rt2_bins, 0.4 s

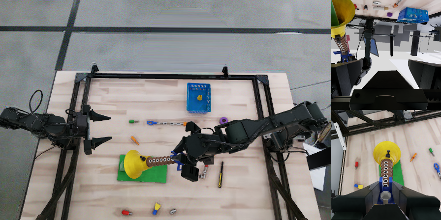R -103 -5 256, -3 70 -71, 98 -12 -15, 20. L 13 249 196, 17 -96 -20, 98 19 -7, 79. Camera -296 25 1045, 42 0 -91, 1 -100 0

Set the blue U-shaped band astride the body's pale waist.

0 128 131 132 128 126 128 255 128 128 128 128 128 128 0
